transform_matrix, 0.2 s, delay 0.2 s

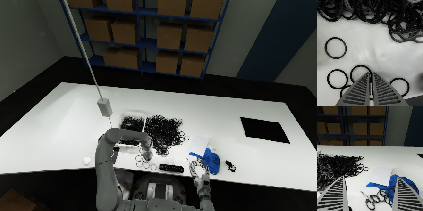R 355 -262 228, 93 -1 -37, -1 -100 1, 119. L 435 145 20, 0 1 -100, -25 -97 -1, 6. Camera -51 35 1280, 68 5 -73, 10 -99 3
right matrix: 0.370 -0.011 0.929 0.355 0.001 -1.000 -0.013 -0.262 0.929 0.005 -0.370 0.228; gripper: 0.119
left matrix: 0.967 -0.254 -0.002 0.435 -0.254 -0.967 0.006 0.145 -0.003 -0.005 -1.000 0.020; gripper: 0.006

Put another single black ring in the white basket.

left matrix: 0.930 -0.366 0.008 0.450 -0.366 -0.928 0.068 0.166 -0.018 -0.066 -0.998 0.117; gripper: 0.000
